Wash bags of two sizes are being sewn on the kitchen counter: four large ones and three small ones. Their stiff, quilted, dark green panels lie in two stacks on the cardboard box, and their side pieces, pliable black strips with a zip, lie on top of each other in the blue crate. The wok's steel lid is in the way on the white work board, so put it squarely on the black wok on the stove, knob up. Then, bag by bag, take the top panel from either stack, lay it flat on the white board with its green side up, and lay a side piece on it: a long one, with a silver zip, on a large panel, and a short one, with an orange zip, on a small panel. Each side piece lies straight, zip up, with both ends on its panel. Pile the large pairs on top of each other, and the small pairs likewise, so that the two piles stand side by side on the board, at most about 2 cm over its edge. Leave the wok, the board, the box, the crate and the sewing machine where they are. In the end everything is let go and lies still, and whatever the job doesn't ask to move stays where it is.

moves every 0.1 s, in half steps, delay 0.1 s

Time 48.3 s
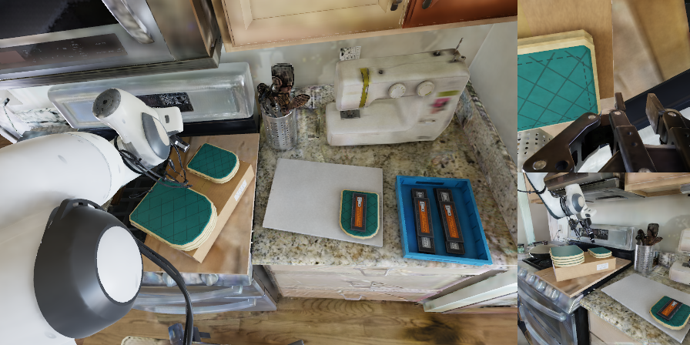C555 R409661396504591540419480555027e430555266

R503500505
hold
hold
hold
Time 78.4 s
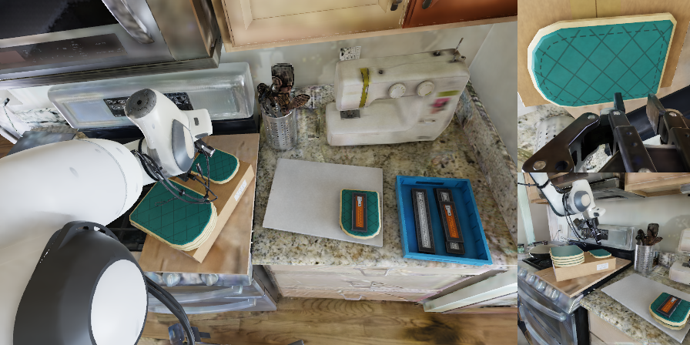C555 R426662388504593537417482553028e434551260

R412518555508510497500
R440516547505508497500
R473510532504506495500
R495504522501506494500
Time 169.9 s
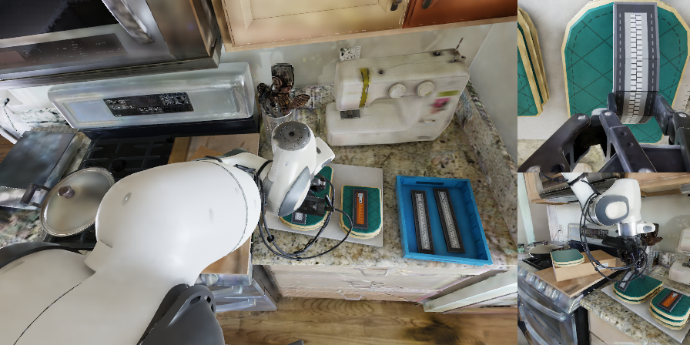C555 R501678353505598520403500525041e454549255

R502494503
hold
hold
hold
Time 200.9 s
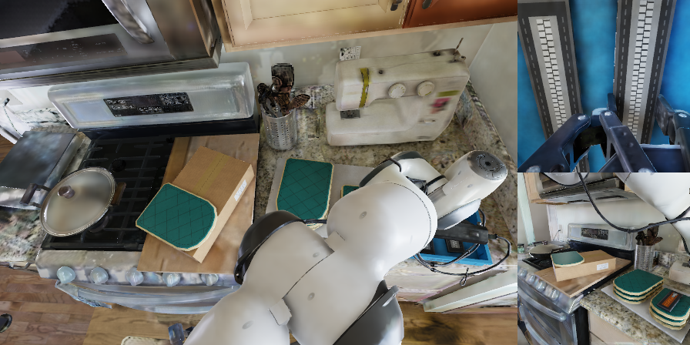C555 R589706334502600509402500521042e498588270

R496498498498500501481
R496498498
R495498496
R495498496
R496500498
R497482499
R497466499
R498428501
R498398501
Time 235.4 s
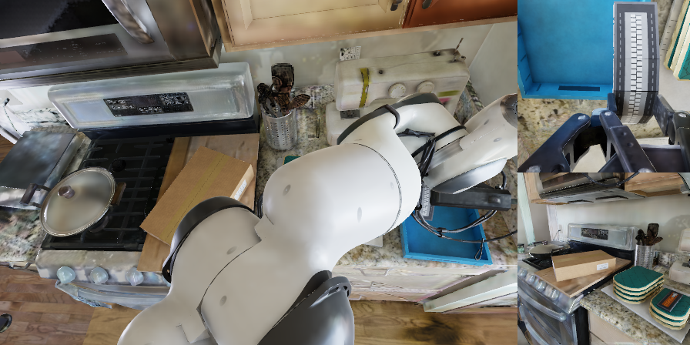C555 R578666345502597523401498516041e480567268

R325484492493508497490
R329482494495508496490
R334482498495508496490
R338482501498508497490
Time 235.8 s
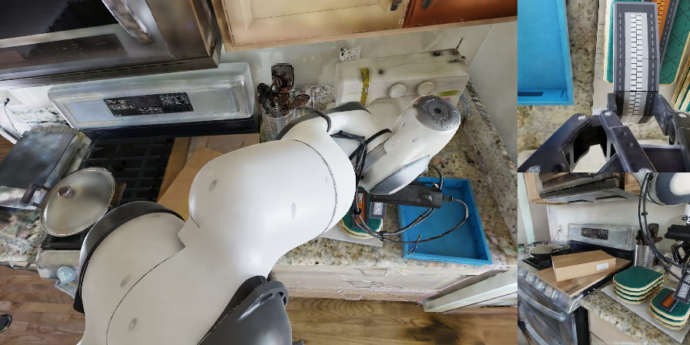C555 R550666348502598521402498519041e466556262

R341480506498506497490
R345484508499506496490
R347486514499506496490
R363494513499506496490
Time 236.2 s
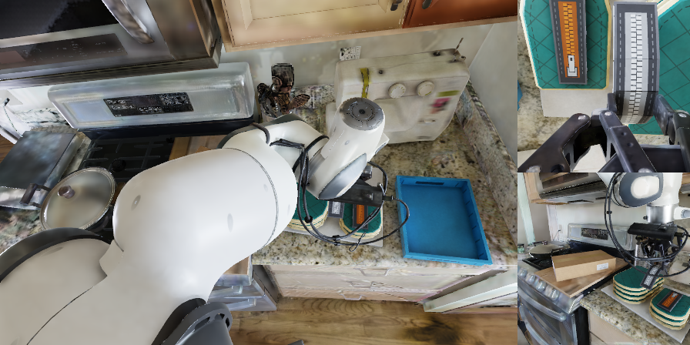C555 R523666351502598520402497520041e456550255

R380498514499506496490
R418498510498506494490
R448496508500506493490
R483492506500504493490
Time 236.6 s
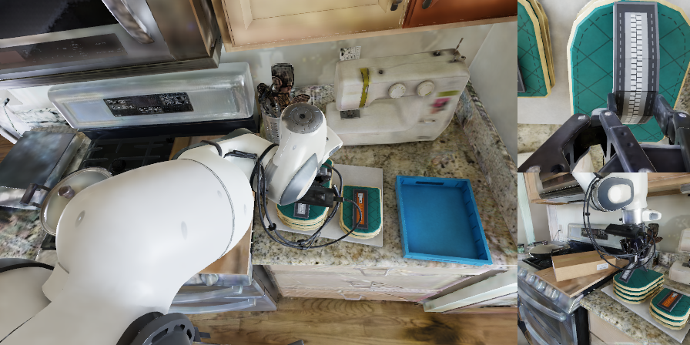C555 R502668353502598520402497522041e451547250

R505488504501504494490
R518484505
R523484506
R523482506
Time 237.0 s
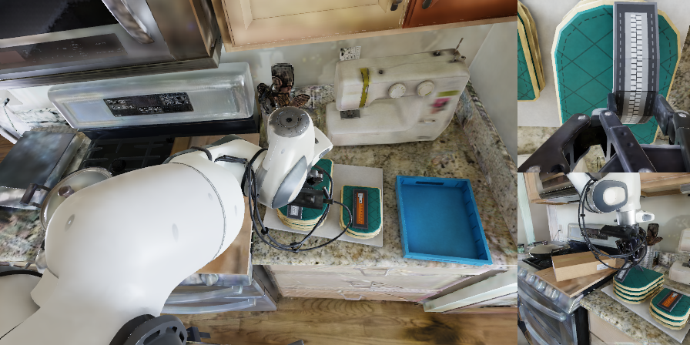C555 R498669353502598520402498522041e450546249

R523484506
R522486505
R518488505
R513494506
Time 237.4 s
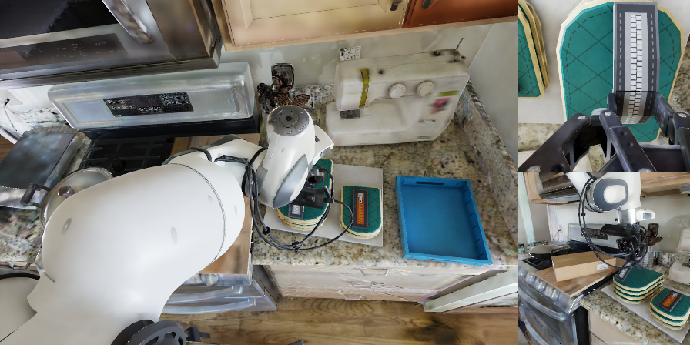C555 R500667353504598521403499523041e450546249

R508498505
R502502503
R501504502
R500506500
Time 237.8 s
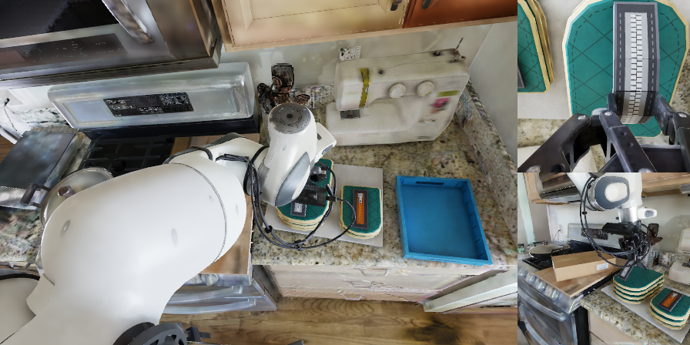C555 R501666354505598521403500524041e450546249

R500506500
R500506500
hold
hold
hold
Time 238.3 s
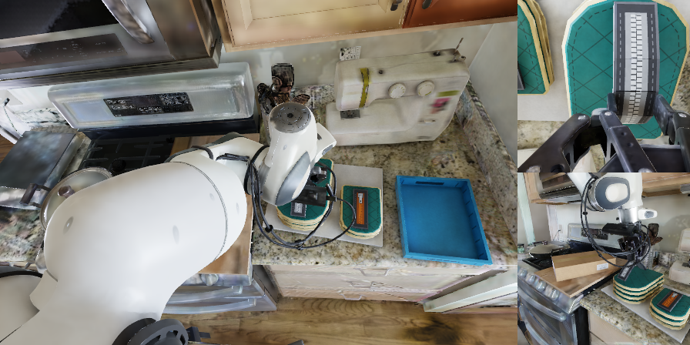C555 R501667354505598520403500524041e450546249

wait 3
R503504512
R506508524
R512520547500502500490
R515532564
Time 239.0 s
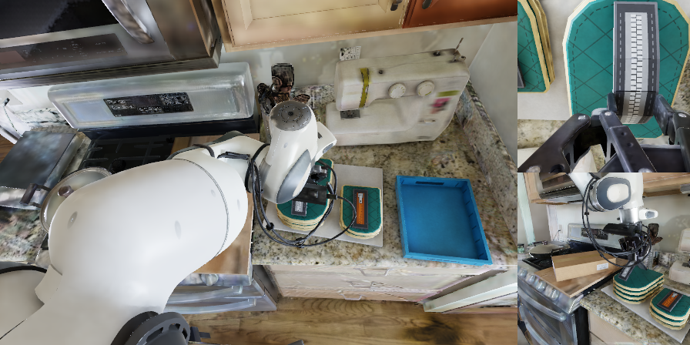C555 R502667355505598520403500523041e451547251

R510552556
R503570541
R496578527
R496576519
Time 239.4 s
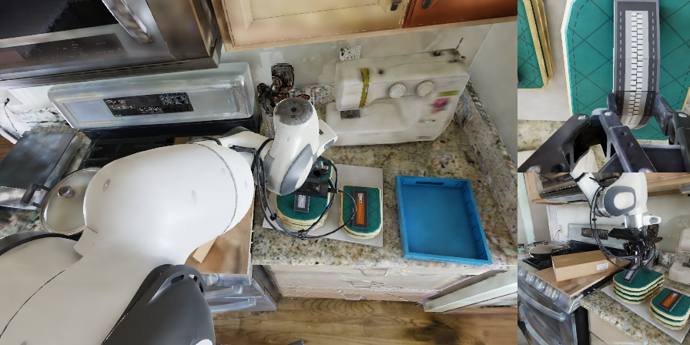C555 R504674360506598518403501525041e452551259

R499562517
R500548514506500501490
R500526514508498502490
R498512516508498502490
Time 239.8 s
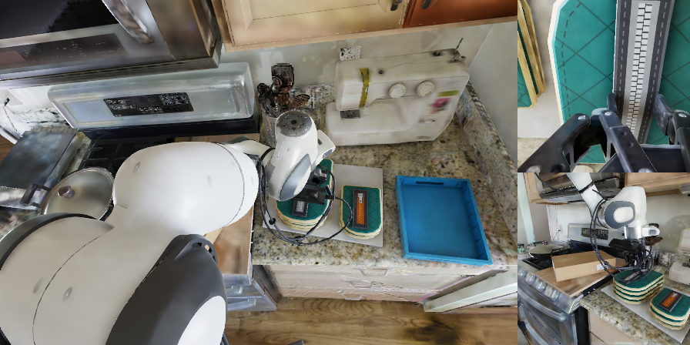C555 R504683361506598516403501526041e453554265

R497502514508498502490
R497498514508498502490
R496498512507498500490
R498498511507498500490
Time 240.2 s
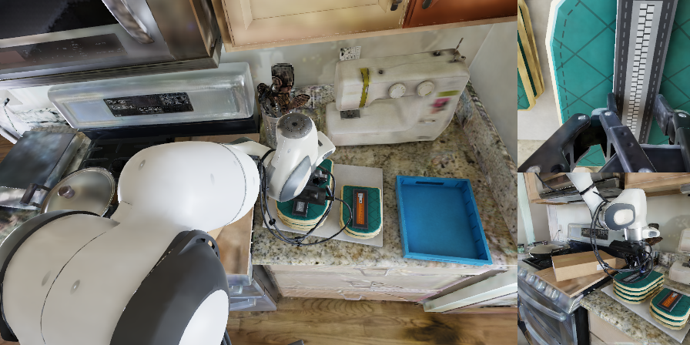C555 R504684361506598517403501526041e453555266

R498500508506498501519
R498502504503498501519
R499502498501498502519
R499502498500500500512
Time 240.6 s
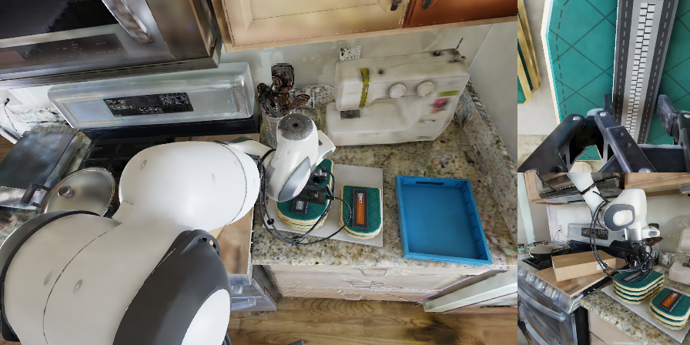C555 R504684363505598520403500525052e453555266

hold
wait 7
R499484498
R499468498
R496432493
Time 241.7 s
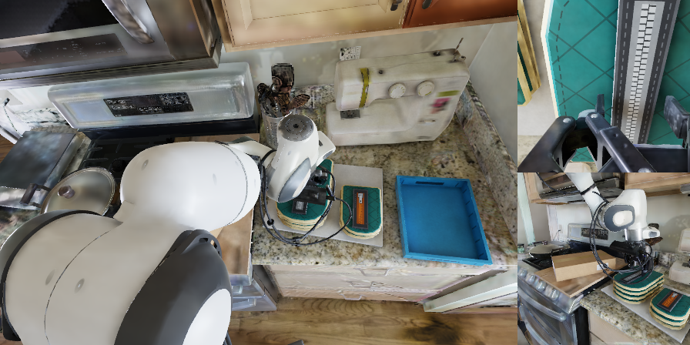C555 R504684363505598520403500525060e453555265

R493400486
R482372457498500501514
R470354429496500501514
R464362411496502501521
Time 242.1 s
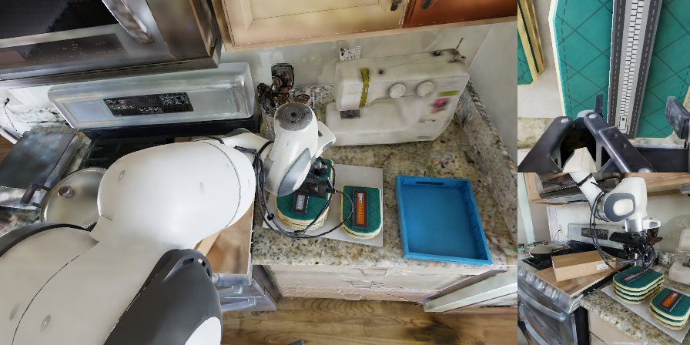C555 R503673363505598522403500524067e452551259

R460374402496502501512
R465406413497502502513
R471432426496502501507
R482462447
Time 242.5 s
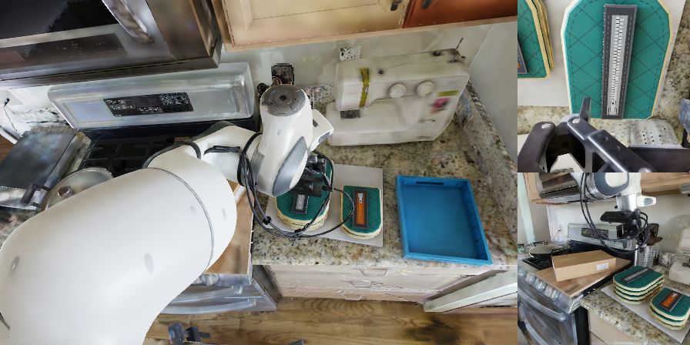C555 R499655354505597522403499524086e449544242

R490482463494502499500
R497494473493502500500
R499500479493502500500
R501498483493502500500
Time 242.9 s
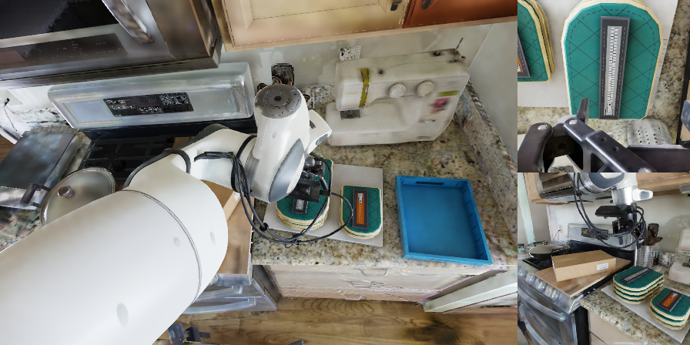C555 R497652351505597522403499524088e448543236

R501496483
R501494487
R502494492
R501494497
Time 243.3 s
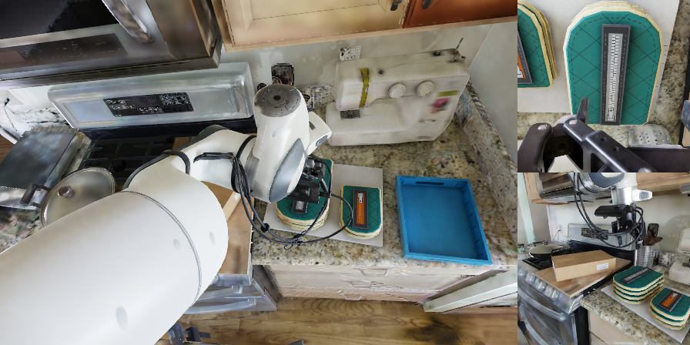C555 R497652349505598520403500525088e448543236

hold
hold
hold
hold
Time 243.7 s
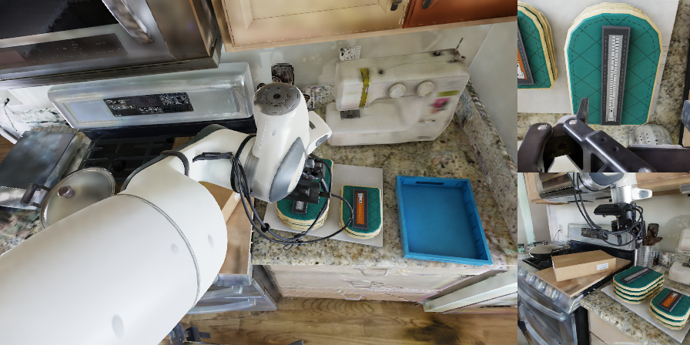C555 R497651348505598519403500525088e448543235

hold
hold
hold
hold
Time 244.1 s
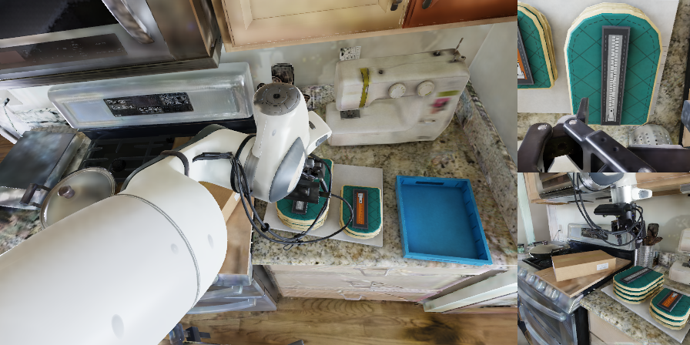C555 R497651348505598519403500525088e448543235

hold
hold
hold
hold
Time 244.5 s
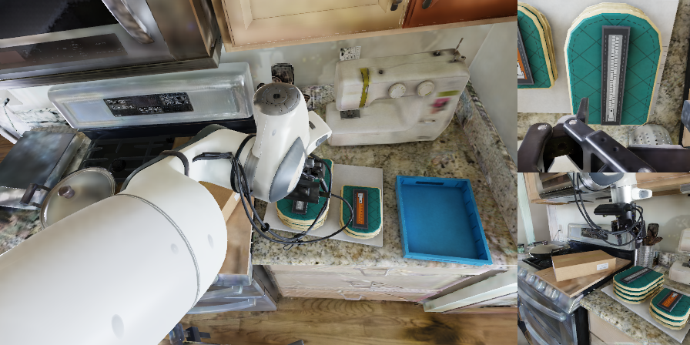C555 R497651348505598519403500525088e448543235

hold
hold
hold
hold
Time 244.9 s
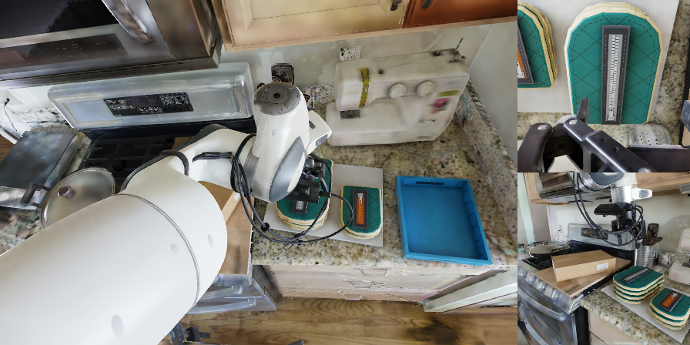C555 R497651348505598520403500525088e448543235

done
